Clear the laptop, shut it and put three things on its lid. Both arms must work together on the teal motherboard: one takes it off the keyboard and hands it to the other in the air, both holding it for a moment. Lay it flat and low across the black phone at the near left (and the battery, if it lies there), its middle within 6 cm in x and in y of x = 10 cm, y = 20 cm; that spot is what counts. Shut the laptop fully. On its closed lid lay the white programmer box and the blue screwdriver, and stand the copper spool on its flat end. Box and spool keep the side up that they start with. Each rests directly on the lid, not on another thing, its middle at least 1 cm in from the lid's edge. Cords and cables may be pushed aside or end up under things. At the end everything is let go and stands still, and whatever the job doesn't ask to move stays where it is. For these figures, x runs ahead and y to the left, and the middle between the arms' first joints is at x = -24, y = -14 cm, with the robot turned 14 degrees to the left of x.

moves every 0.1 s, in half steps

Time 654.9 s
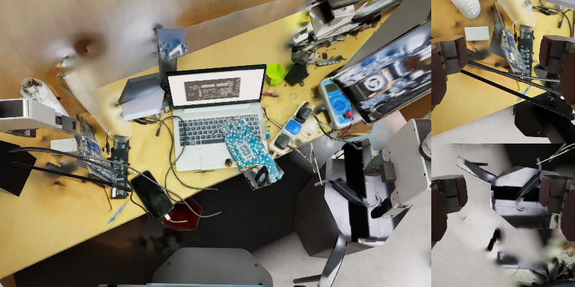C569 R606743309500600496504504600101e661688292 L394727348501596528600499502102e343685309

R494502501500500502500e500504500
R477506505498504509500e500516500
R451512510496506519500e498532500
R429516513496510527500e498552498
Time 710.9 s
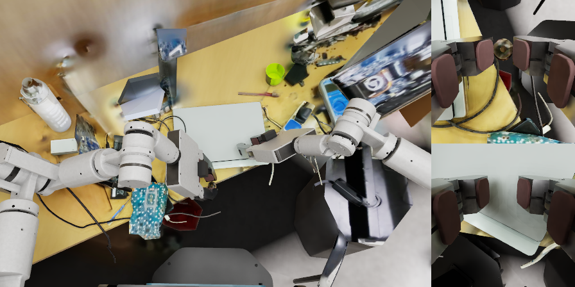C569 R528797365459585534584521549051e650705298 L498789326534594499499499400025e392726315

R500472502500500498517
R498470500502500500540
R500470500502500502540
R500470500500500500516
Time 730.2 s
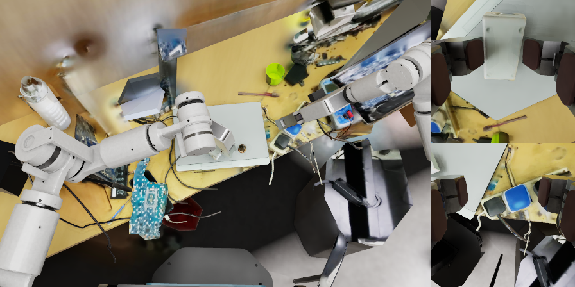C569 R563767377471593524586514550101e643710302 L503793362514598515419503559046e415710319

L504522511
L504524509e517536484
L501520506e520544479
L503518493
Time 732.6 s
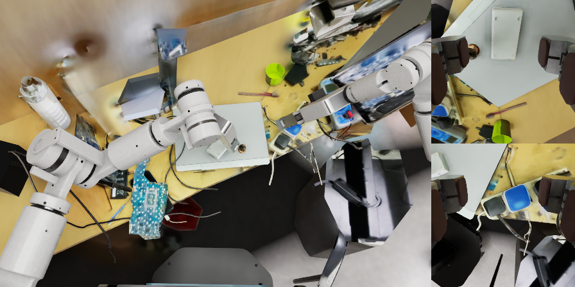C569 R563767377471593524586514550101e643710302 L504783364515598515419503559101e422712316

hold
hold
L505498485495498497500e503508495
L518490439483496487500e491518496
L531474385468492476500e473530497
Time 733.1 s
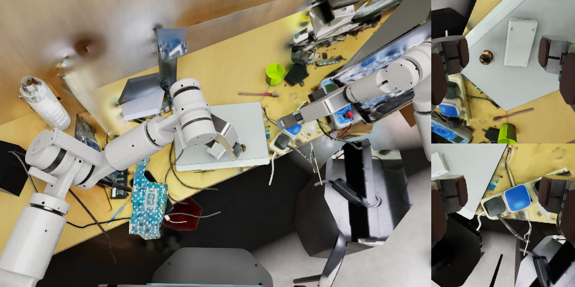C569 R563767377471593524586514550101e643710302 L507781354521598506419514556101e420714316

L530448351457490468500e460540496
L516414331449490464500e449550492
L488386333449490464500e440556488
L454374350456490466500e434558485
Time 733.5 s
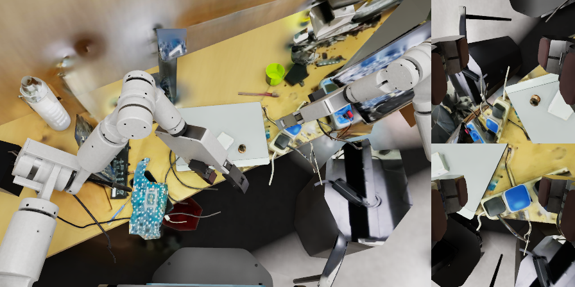C569 R563767377471593524586514550101e643710302 L508761318545585474423552538101e409723315

L423380375464490473500e428556480
L401404406473490479500e432550477
L393430426482490483500e435548475
L402456449490490490500e446540477
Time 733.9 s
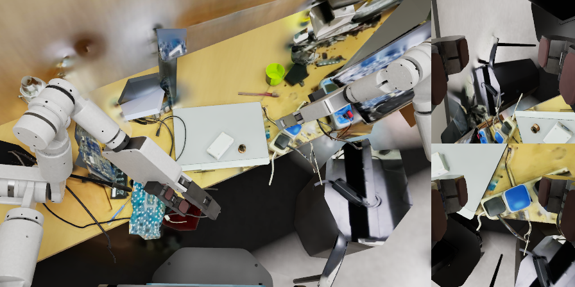C569 R563767377471593524586514550101e643710302 L487742296558572462430568522101e395732311

L424478469495492495500e459526482
L457492489499494496500e477518486
L482500502e492510491
L498500509
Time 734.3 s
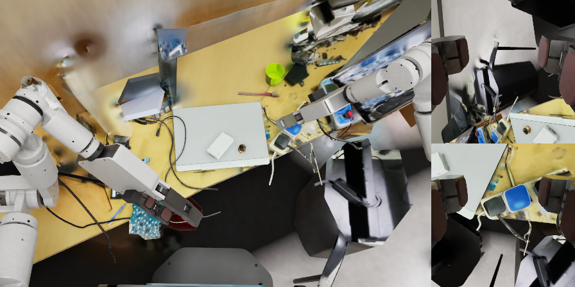C569 R563767377471593524586514550101e643710302 L479740292560571463430569519101e390736309

L500500510
L500500510
L500500508
L500500508
L501500506
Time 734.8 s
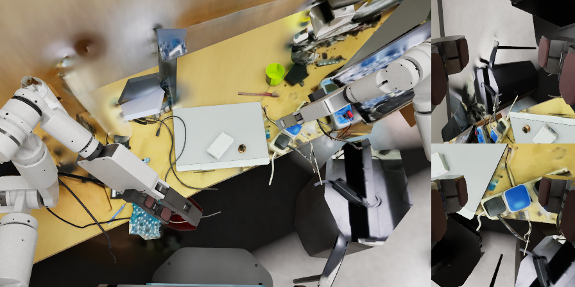C569 R563767377471593524586514550101e643710302 L479740292560571463430569519101e390736308

hold
hold
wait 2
L500502498498498500500e497504496
L498504492493498497500e487516488
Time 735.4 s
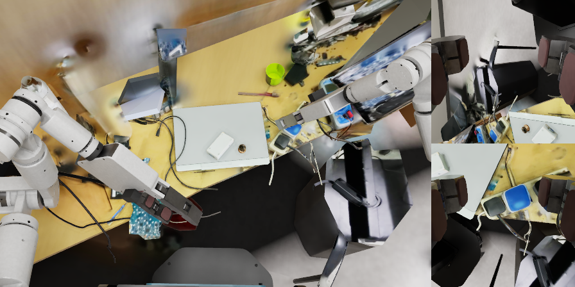C569 R563767377471593524586514550101e643710302 L479740292561570463430570517101e389737307

L499506484486498491500e475532477
L497508476481496486500e463548461
L494508471476494485500e452558447
L491508467470492482500e443564432
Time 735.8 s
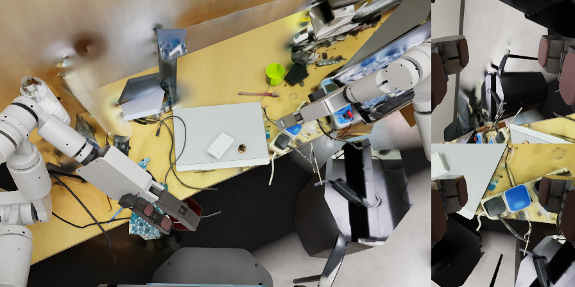C569 R563767377471593524586514550101e643710302 L478741287569557455438578504101e381747298

L489508468467490480500e433568414
L484506471465486479500e425566397
L478506474463482477500e419564376
L473506479463478477500e414554361
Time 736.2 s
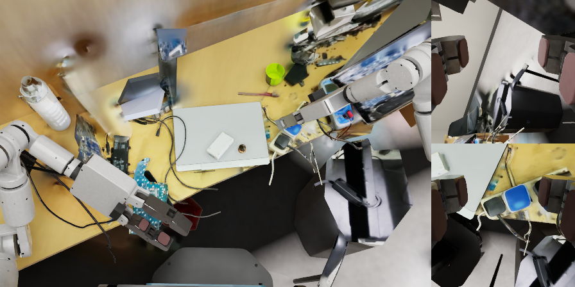C569 R563767377471593524586514550101e643710302 L475741280582531452454586477101e365760275

L467508487461474480500e412536353
L461512490460472484500e412518343
L456518495462470485500e412498343
L450520504465468489500e412476341
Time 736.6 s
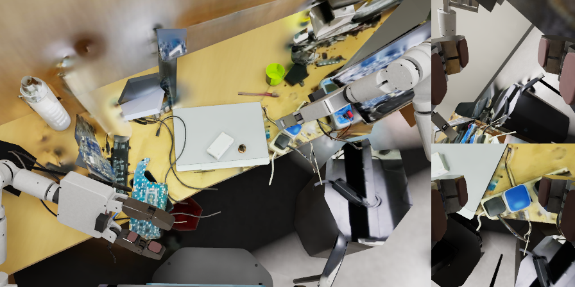C569 R563767377471593524586514550101e643710302 L467742280594507466474580446101e346763243

L444528508464468493500e414454350
L441532510467468497500e418434360
L440540508468470503500e425420375
L441544510470470504500e430406390
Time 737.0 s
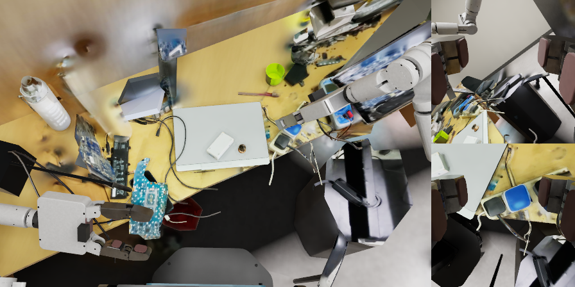C569 R563767377471593524586514550101e643710302 L455748283599499489492565425101e330749216

L442548508475474507500e438400411
L444552506475476509500e445396430
L450548504478480511500e453400449
L453548500478482513500e458404464
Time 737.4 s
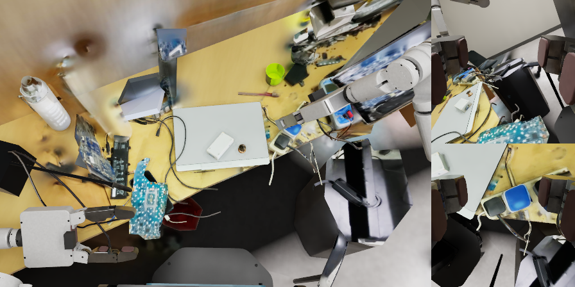C569 R563767377471593524586514550101e643710302 L444758285600505506502551414101e318729202

L461544498484486512500e466416476
L468540494486490509500e473428489
L474534495489492508500e479444496
L481526496493494508500e485458499
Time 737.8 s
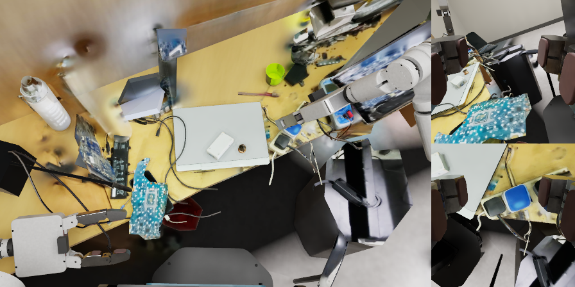C569 R563767377471593524586514550101e643710302 L437765285598513513506544410101e313715199

L489514498495498503500e492478502
L496506499e496492503
hold
hold
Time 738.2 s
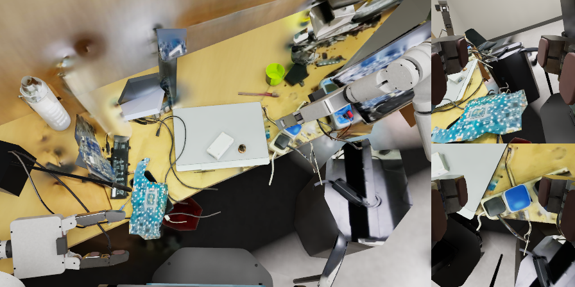C569 R563767377471593524586514550101e643710302 L437766284598514513506542410101e313712198

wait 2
L500498502497494496500e504500489
L500496510490480484500e517506464
L488502521482462471500e535510433
L463524528473444467500e552504405
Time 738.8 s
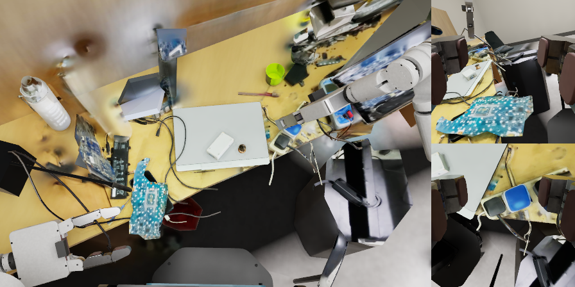C569 R563767377471593524586514550101e643710302 L434766289594501533531532410101e318712189

L432558524463432471500e566486386
L401592504459428480500e574468384
L390608480461434492500e573454397
L398600462467446497500e563452419
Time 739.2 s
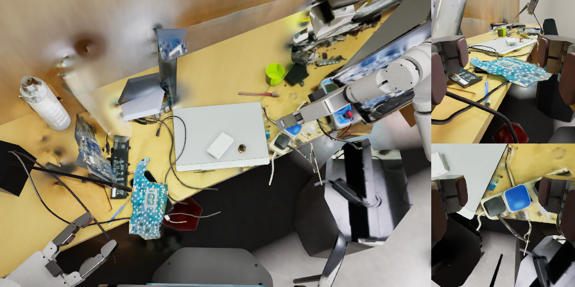C569 R563767377471593524586514550101e643710302 L414784290567506574574504432101e331707168

L433568463478466501500e541464451
L476528483490486500500e515484483
L497506495
hold
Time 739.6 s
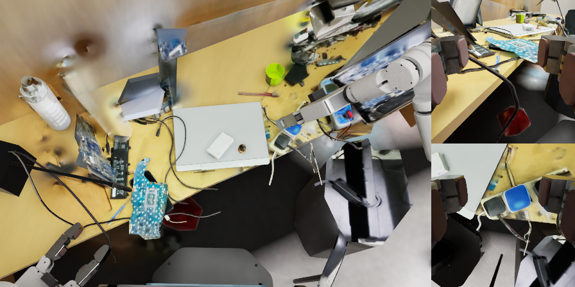C569 R563767377471593524586514550101e643710302 L408791286559512580581499441101e336703163

hold
hold
L498506502502500500461
L496512503502500500461
L496514503
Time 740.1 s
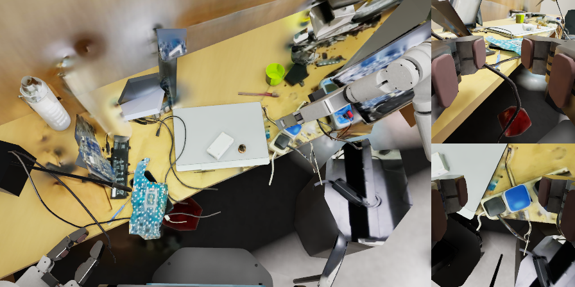C569 R563767377471593524586514550101e643710302 L407792286559511580581500441060e336705163

L498510502502500500505
L496510503502500500484e522520489
L496510503500500498486e526520486
L495508505500498498506
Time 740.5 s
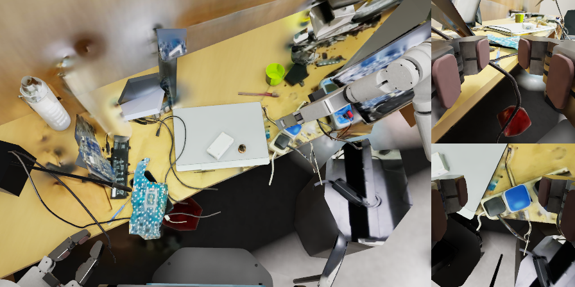C569 R563767377471593524586514550101e643710302 L407795286559510580581499441047e339709162

L496508503
L498508500
L498506502502500500505
L498504502
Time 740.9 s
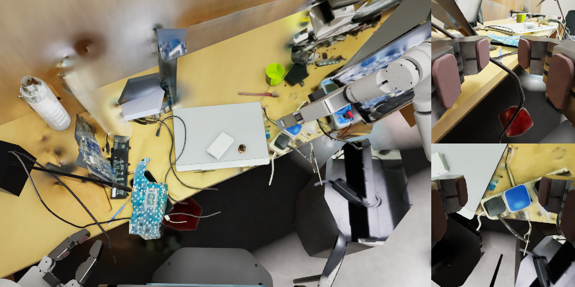C569 R563767377471593524586514550101e643710302 L406796287559510580581500441047e340711161

L498504500500500500484
L500506500500500500486e515510493
L500506500500500500506e519512492
L496504503
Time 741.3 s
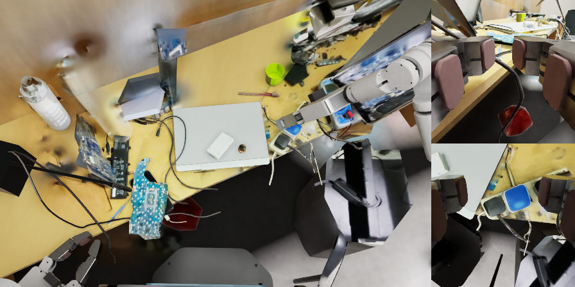C569 R563767377471593524586514550101e643710302 L407797287559510580581500441029e343713161

L498504502
L498504502502498500505
L498504500
L498504500
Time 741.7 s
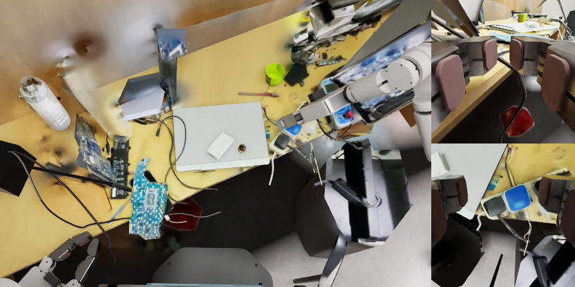C569 R563767377471593524586514550101e643710302 L406798287558509581581500442028e344715160

L500504500
L500506500
L498506502
hold
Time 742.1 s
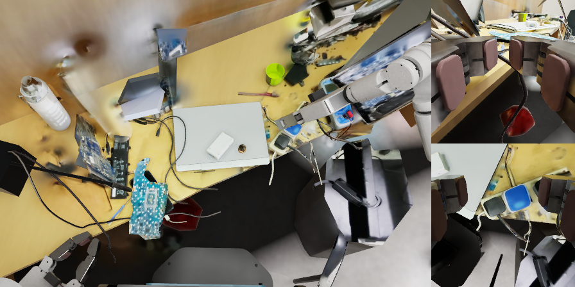C569 R563767377471593524586514550101e643710302 L406799288558509581581500442029e344716161

L500500500500500498506
Le508506498
hold
L498500502500500500505
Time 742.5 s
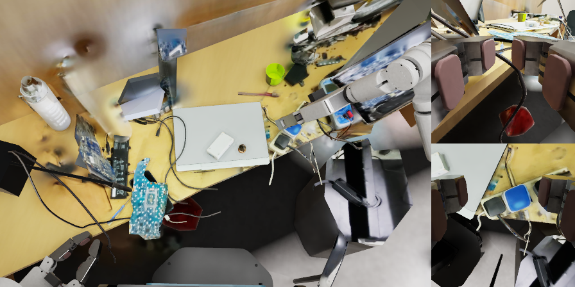C569 R563767377471593524586514550101e643710302 L406799287558509581581500442032e345716160

hold
hold
hold
L500500500500500500505
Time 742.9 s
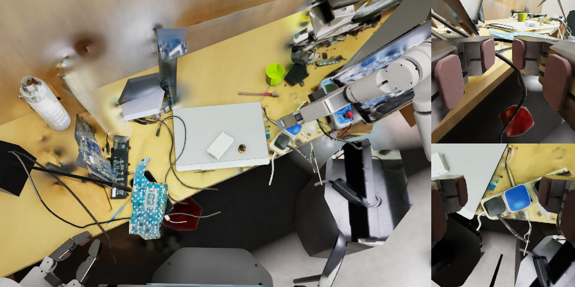C569 R563767377471593524586514550101e643710302 L406799287558509581581500442031e345716160

hold
hold
L500500500500500500506
hold
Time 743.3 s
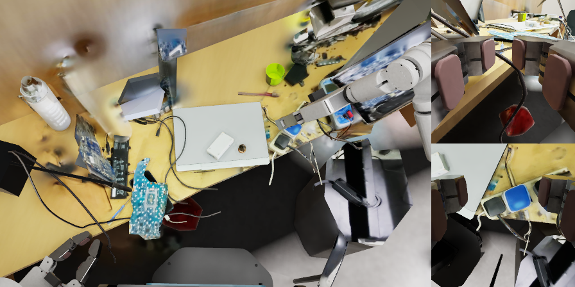C569 R563767377471593524586514550101e643710302 L406799287558509581581500442029e345716160

hold
hold
L500500500500500500505
hold
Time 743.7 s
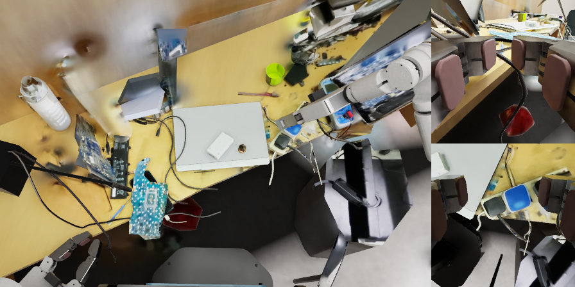C569 R563767377471593524586514550101e643710302 L406799287558509581581500442028e345716160

hold
L500500500500500500506
hold
hold
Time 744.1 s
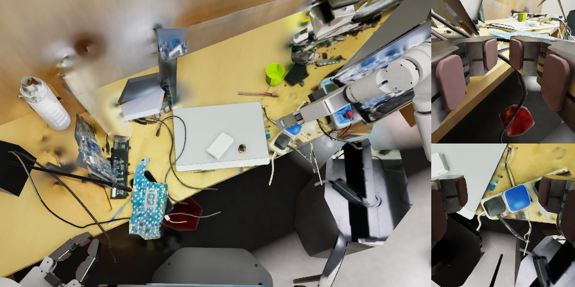C569 R563767377471593524586514550101e643710302 L406799287558509581581500442028e345716160

hold
hold
hold
hold
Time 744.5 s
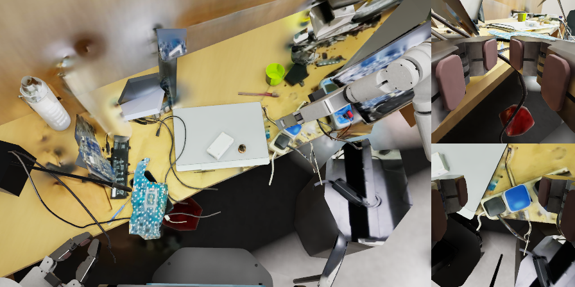C569 R563767377471593524586514550101e643710302 L406799287558509581581500442029e345716160

L500500500500500500506
hold
hold
L500500500500500500505
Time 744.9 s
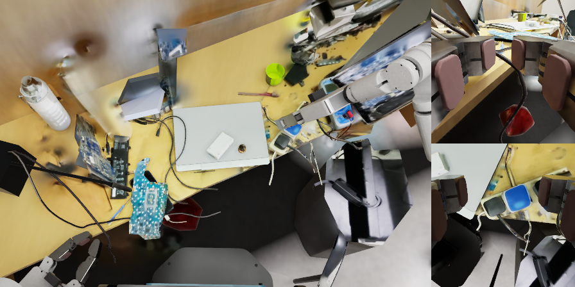C569 R563767377471593524586514550101e643710302 L406799287558509581581500442032e345716160

hold
hold
hold
L500500500500500500506
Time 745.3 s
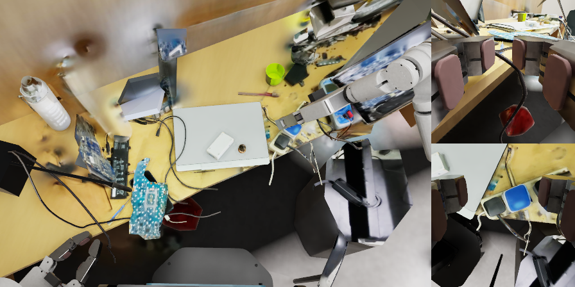C569 R563767377471593524586514550101e643710302 L406799287558509581581500442032e345716160

hold
hold
L500500500500500500505
hold
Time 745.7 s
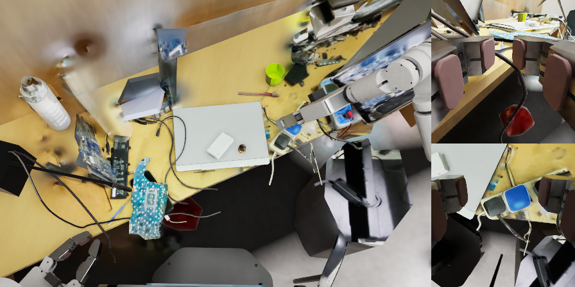C569 R563767377471593524586514550101e643710302 L406799287558509581581500442031e345716160

hold
hold
L500500500500500500506
hold
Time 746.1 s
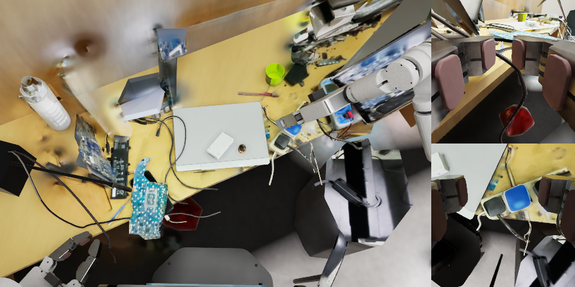C569 R563767377471593524586514550101e643710302 L406799287558509581581500442028e345716160

hold
L500500500500500500505
hold
hold
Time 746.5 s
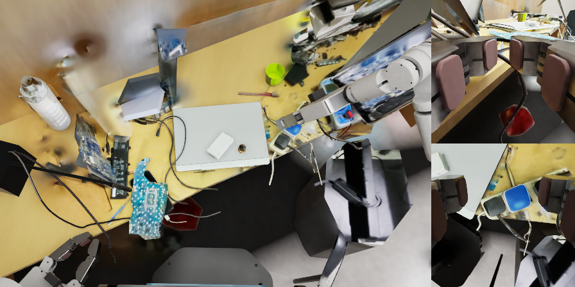C569 R563767377471593524586514550101e643710302 L406799287558509581581500442027e345716160

hold
L500500500500500500505
hold
hold
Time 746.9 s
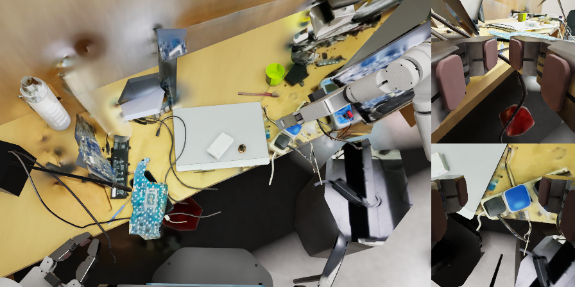C569 R563767377471593524586514550101e643710302 L406799287558509581581500442029e345716160

L500500500500500500506
hold
hold
L500500500500500500506
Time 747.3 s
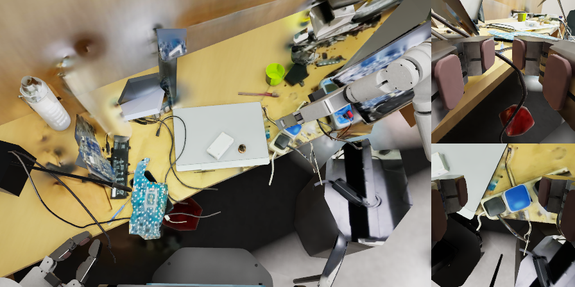C569 R563767377471593524586514550101e643710302 L406799287558509581581500442033e345716160

hold
hold
hold
hold
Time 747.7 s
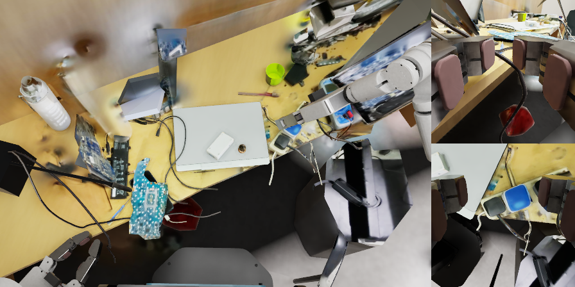C569 R563767377471593524586514550101e643710302 L406799287558509581581500442032e345716160

hold
hold
L500500500500500500506
hold
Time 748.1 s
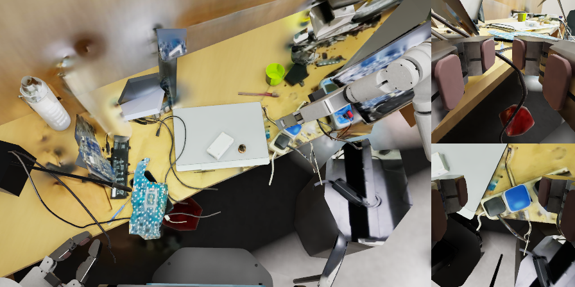C569 R563767377471593524586514550101e643710302 L406799287558509581581500442029e345716160

hold
L500500498500500500505
hold
hold
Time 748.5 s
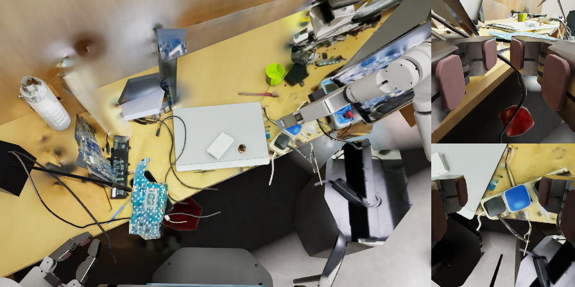C569 R563767377471593524586514550101e643710302 L406799287558509581581500442027e345716160

hold
L500500500500500500505
hold
hold
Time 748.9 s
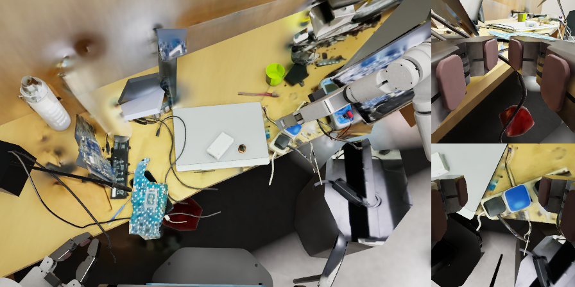C569 R563767377471593524586514550101e643710302 L406799287558509581581500442029e345716160

L500500500500500500506
hold
hold
hold
